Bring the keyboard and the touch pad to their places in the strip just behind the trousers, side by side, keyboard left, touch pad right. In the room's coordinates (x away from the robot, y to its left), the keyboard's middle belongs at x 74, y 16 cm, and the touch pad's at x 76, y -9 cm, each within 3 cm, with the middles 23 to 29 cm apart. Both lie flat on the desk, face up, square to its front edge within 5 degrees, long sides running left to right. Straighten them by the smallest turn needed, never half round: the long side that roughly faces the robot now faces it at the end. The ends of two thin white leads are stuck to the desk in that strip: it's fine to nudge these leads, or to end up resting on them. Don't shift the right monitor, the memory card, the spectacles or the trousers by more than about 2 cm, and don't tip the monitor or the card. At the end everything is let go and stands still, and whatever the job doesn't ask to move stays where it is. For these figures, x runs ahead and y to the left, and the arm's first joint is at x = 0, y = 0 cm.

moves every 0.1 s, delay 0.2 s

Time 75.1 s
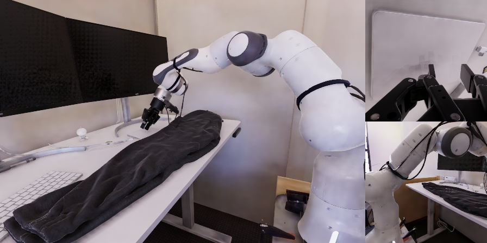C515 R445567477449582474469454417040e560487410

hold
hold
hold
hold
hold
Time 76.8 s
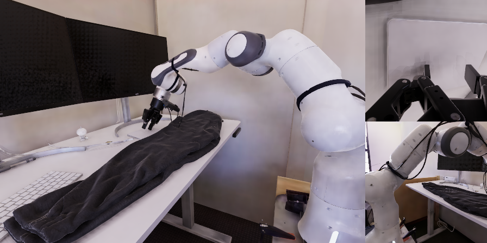C515 R448570481457588481457462418055e557487408

R517505518504513480521
R515508516503511482515
R510509512501508486507
R505513508499505491500
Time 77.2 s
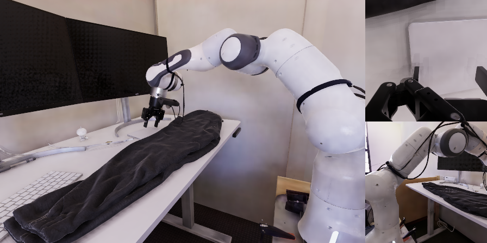C515 R452570487473596493439478424080e552488405

R502515504498502494500
R502513503498501496500
R502513501497500496500
R501513500497499497500
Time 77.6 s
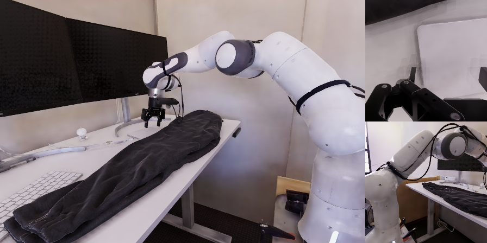C515 R454572489482598497433485427083e549491405

R501511499497499497500
R501512499498499497500
R501513498498499497500
R501511498498499497500
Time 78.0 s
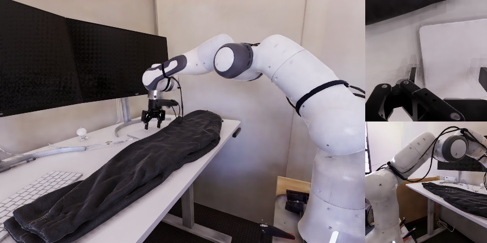C515 R454574490483598496433486427083e548493406

R501509498498499497500
R501507499498500498500
R502505499497500498500
R502505499497500498500
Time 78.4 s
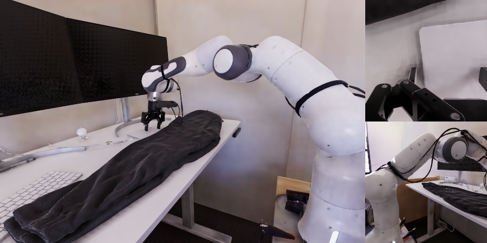C515 R454576489484599496433486427083e548494406

R502505499497499498500
R501505499
R500505499
R500505499
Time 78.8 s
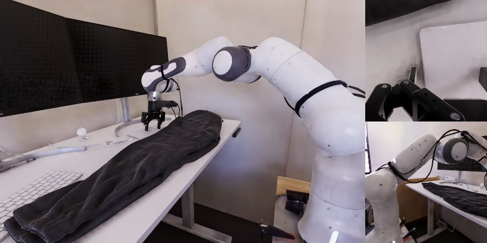C515 R454576489485599495433486427083e547495406

R500505499
R500505499
R500505499
R500505499
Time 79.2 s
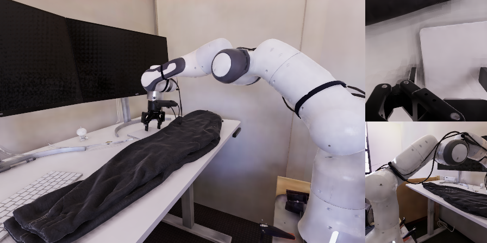C515 R454576489486599494433486427083e547497407

R499503497
R497502495
R495501493
R494500491
R492500489
R492500488
